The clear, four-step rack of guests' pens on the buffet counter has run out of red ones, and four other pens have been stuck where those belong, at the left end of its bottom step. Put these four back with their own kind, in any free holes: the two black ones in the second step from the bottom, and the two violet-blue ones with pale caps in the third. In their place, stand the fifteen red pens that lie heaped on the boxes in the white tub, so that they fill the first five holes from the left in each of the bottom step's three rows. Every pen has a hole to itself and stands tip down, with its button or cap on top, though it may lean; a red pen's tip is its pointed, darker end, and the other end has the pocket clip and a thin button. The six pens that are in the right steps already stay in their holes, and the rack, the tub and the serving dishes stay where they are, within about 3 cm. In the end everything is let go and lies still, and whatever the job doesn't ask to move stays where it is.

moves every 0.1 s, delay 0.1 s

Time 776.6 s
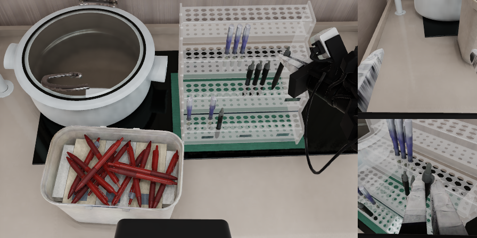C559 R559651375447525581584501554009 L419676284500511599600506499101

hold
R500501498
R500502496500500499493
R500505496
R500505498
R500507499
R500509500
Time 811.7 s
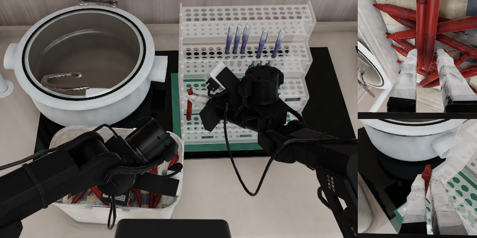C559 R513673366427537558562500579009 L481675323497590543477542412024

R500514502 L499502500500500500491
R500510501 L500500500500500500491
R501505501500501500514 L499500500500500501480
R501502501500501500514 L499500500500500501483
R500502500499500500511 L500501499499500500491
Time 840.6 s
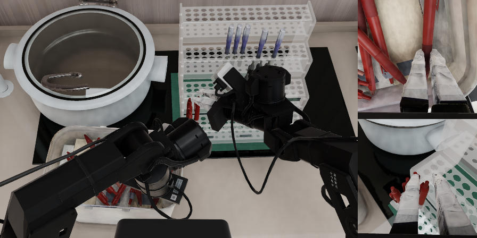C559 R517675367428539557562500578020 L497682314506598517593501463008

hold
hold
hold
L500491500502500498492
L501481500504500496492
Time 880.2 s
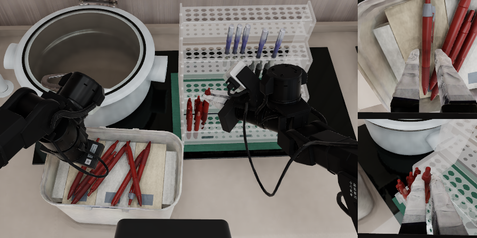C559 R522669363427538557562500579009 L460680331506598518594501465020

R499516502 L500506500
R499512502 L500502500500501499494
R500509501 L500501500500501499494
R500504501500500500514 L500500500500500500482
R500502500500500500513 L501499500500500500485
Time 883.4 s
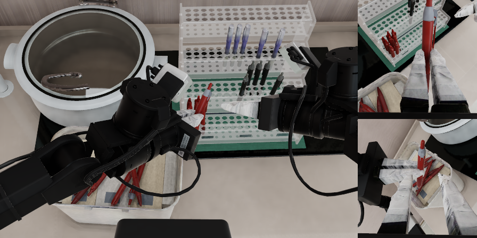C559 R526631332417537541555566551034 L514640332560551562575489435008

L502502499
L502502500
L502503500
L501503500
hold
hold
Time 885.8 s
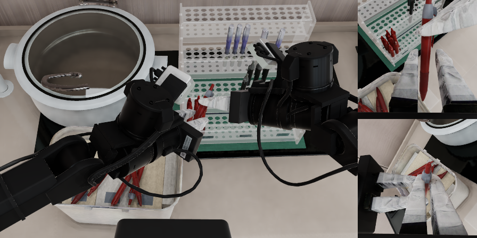C559 R516636337416539538554567551008 L515641332560551561575490435022

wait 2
L491494491499500500500
L481488483497499500500
R505507506507499497493 L468497484486493499524
R510513512514499494493 L460507490476488498524
R517525521521499489493 L458517497472484500513
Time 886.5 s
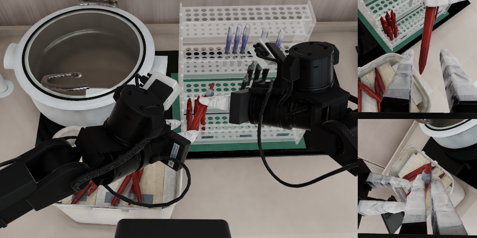C559 R517637338417538540555562557008 L508643326557561556578481441038

R522532527527498485493 L457522505471480501500
R524537531528498483493 L462526507472478501500
R523538531527498482493 L463529508472477502500
R511542528519499486493 L465529506473476503500
R500545525512500490493 L466528507474475503500
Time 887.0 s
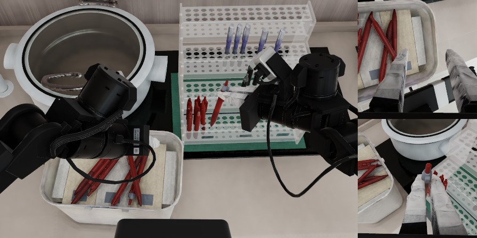C559 R527650352425536555562512578008 L489652325540584536591462485045

R492539518505500494493 L474523507480481502500
R488533512 L480518507485486502500
R491517505 L489511506492492501500
R496506501 L495506505497496501500
L499503503
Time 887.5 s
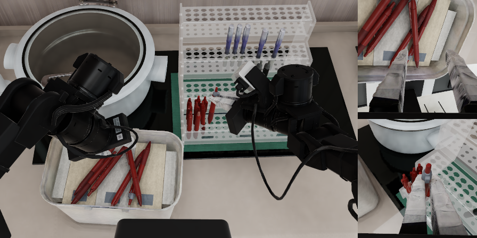C559 R524664359428538557563502578008 L480659326531593521592465517045

L499501502
L499500502
hold
L499501501
hold
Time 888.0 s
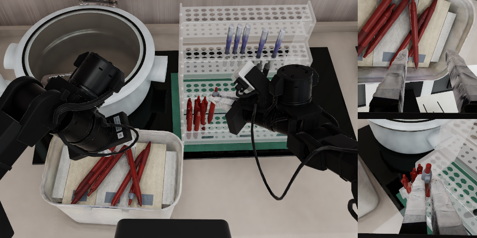C559 R524664359428538557563502578008 L480660326531593521592465518045

hold
hold
hold
R497505500500500499493 L503509494497500503476
R495509501500499498493 L507519488493500506476
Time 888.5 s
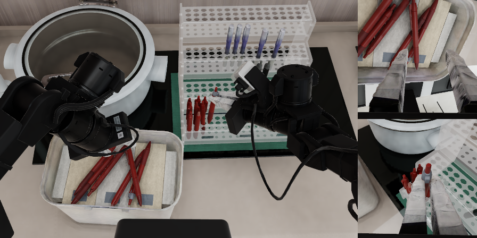C559 R524664359428538558563501578008 L480660327530593521592466519040

R493512501499499498493 L512529481490501509486
R494513501498500498493 L516536477488502511500
R496511501 L515535480489503510500
R498509501 L512532486491503509500
R500511500 L508528493495502506500
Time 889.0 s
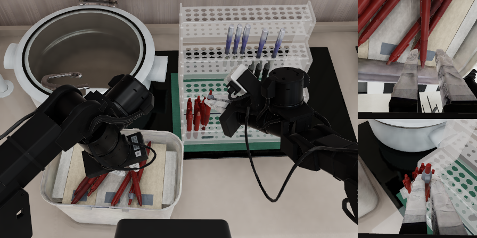C559 R522667359428540557562500578008 L484672320518598508595481524022

R500513500 L506525496497501503500
R500515500 L504516497
R500516500 L502507497
R499515502 L502501498500501500493
R499513503 L501500498500501500493
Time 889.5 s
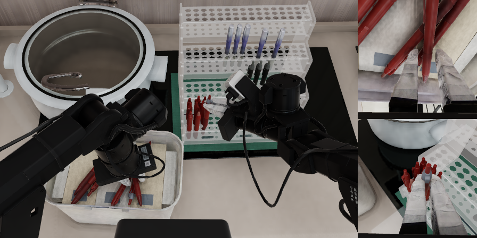C559 R522672359428540557562500578008 L485680319513599504596486524020

R499508503499500499514 L502500498500501500481
R500504501500500500514 L502500498500501500484
R500502501500500500511 L502499498500501500492
R500502500 L501499498500501500492
R500503500 L500500499500501500492
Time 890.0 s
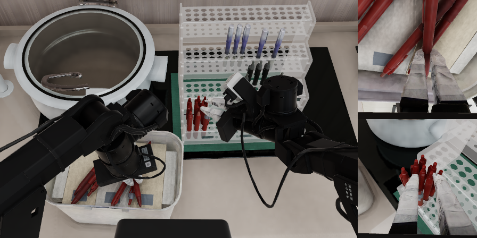C559 R521674360428539557563500578021 L485680319513599503596486524009

R500503500
hold
hold
hold
R508491494 L500490500503500498492
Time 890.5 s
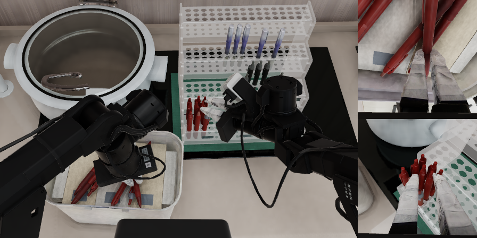C559 R521674360428540557563500578021 L486680318513599503596487523009

R517482487 L501481500505500496492
R520468478495502504514 L501473500506500495492
R520457475491504509514 L500472501506500494492
R516452471486505512507 L502474502507501494492
R515450471484506513500 L502478501507502495492
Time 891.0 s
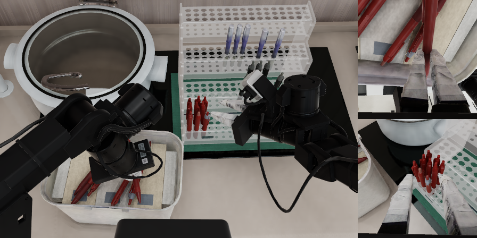C559 R527664351427541555564514575034 L486672318519598510595479522009

R512446470484506513500 L512476504513511495492
R511445470484506514500 L520473507519520494492
R500446471482503514500 L528473508523524494492
R491448473481500514500 L528474508524525495492
R485459481486498511500 L529477506524525497492
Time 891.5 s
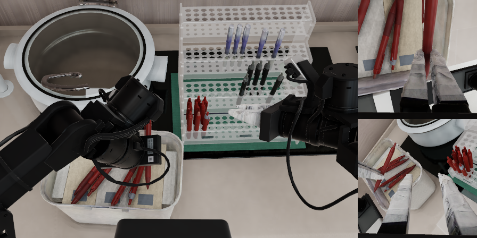C559 R531641336422540548562553558034 L494661322533590529594470486009

R483472488490497508500 L529477507525523497492
R489487495495498504500 L530477507526522498492
R495496499 L530477507527520499492
L524482505521515499492
L518487502515510500492
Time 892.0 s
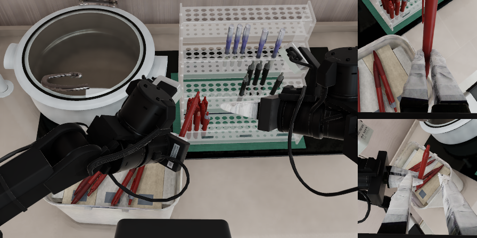C559 R526632332417537541555566552034 L508650327551570549579484440009

L508494501507504500492
L503498500
hold
hold
hold
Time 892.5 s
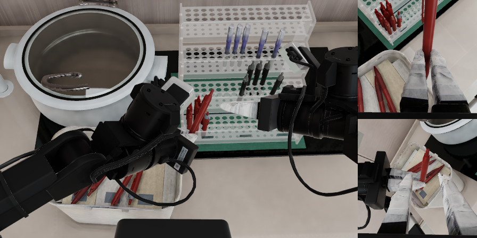C559 R526631332417537541555566552034 L512648327554566552575490434009

R491505504500500500492
R483509509500500501492
R478512512500500501495
R479515511
R486510506500500500492
R493505503500500500492
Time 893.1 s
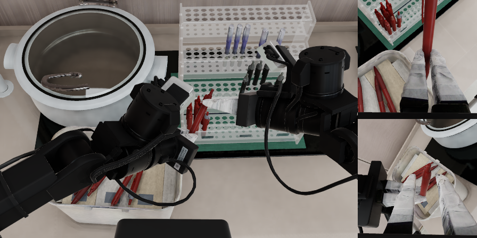C559 R518635336416536541554566552025 L512648327554565552575490434008

R498502501500501500477
R499500501501500500481
R500501500501500500492
R500500500500500500493
R501500500500500500493
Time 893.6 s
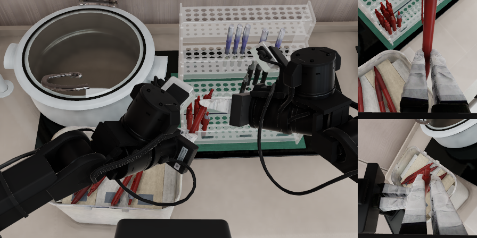C559 R517636337416536541554567551009 L512648327554566552575490435008

L500499500500500500515
L500500500500500500515
L500500500500500500512
hold
hold
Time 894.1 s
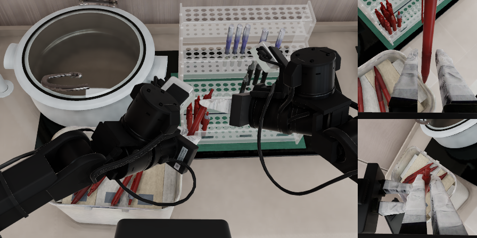C559 R517636337416536541554567551009 L512648327554566552575490435022

hold
hold
L489493492499500502523
L477486484497499503523
R506507509507500497493 L462500488490495509514
R512513518514499493493 L453516496485491514500
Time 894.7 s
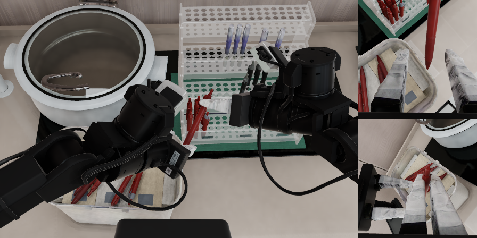C559 R517636337416536541554567551009 L508648325551570550576491435043

R522524531520499488493 L449531503481488517500
R527529539525498485493 L450541507478487519500
R529536544525498482493 L462536508482489515500
R529537544525498481493 L473529509487491511500
R516539539519498486493 L487517506493495506500
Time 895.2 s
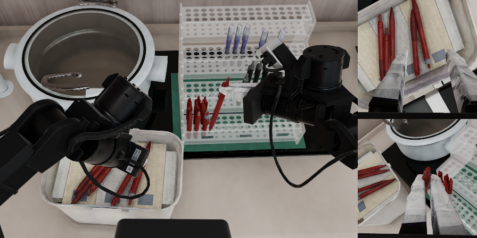C559 R527645351423537552562528573009 L485658323524591534587496450045

R505542533513498490493 L495508504497498503500
R493539523506499494493 L500503502
R488533515 L500502501
R490518506 L499502501
R495506501 L499502501
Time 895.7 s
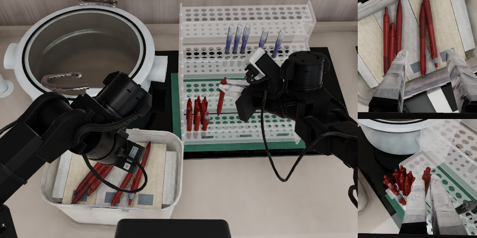C559 R529664365427538557562501578009 L482662324518594529589497454045

hold
hold
hold
hold
R495503501 L499510497497500502472
R491506502 L497520493494500504472
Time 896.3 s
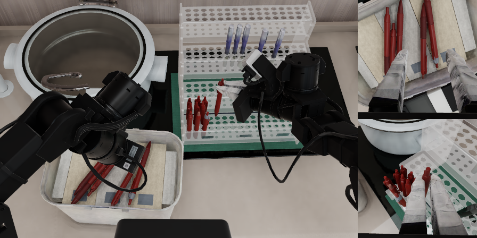C559 R528664366427538558562501578009 L482662324517594529589498454040

R492508501 L495531490492500506483
R496510501 L495534489491499507500
R500512501 L496530491493499506500
R500512500 L498525495496500503500
R500515500 L500521498
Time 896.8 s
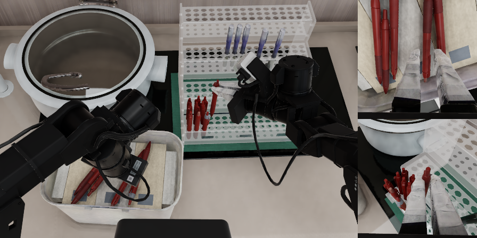C559 R526667366427537558562500578009 L481676321509598519589501455018

R500516500 L500518500
R499517502 L500510501
R499517503 L499504500
R499513502
R500509501
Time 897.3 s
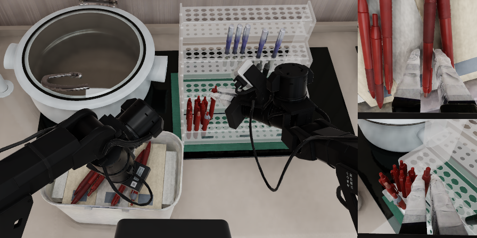C559 R526673367427537558562501578009 L481682321508598517589501455018

R500504501500500499514 L500499499500500500482
R500502501500500499514 L500499499500500500482
R500502501500500500511 L500499500500500500492
R500502500 L500499500500500500492
R500502500 L500499499500500500492
